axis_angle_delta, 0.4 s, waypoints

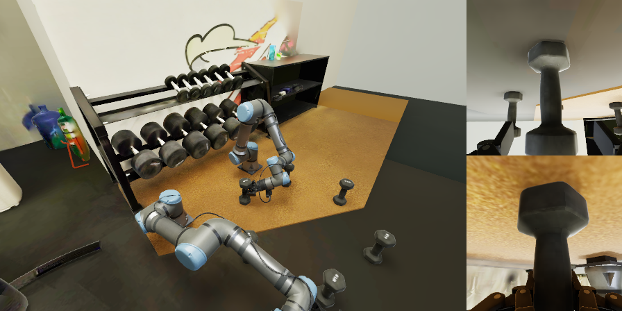R -198 -52 71, 70 51 -50, -59 81 0, 38. L -872 243 104, 9 -86 -50, 99 10 1, 88. Camera -804 730 1029, 56 -62 -55, -74 -67 0

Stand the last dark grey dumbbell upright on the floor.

right position: 0.0 0.1 -0.3; rotation: 0.50 -0.54 0.68 0.2; gripper: 0.0
left position: 0.0 0.0 0.0; rotation: 0.77 -0.63 -0.09 0.1; gripper: 8.7
